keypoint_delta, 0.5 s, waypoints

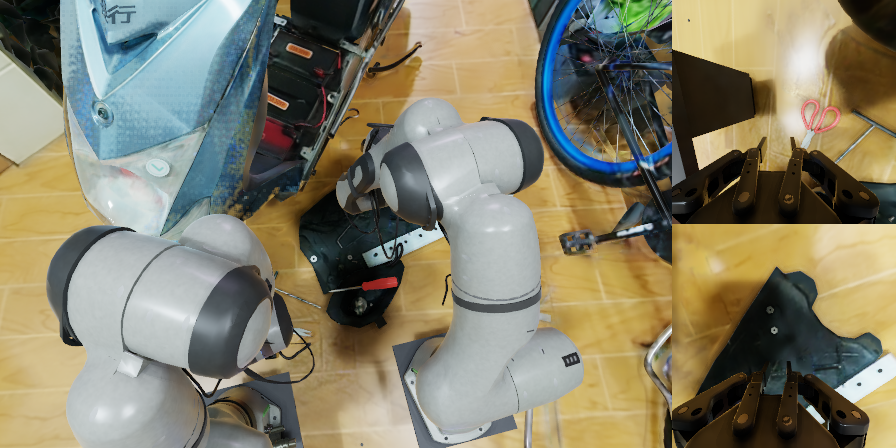R 108 1138 464, 1 100 0, 97 -1 -26, 29. L -156 1080 30, 5 95 -32, -14 33 93, 40. Camera 1212, 0 95 31, 100 0 0

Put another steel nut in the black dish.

R504529558495500503503500497 L500500500499502504500499496
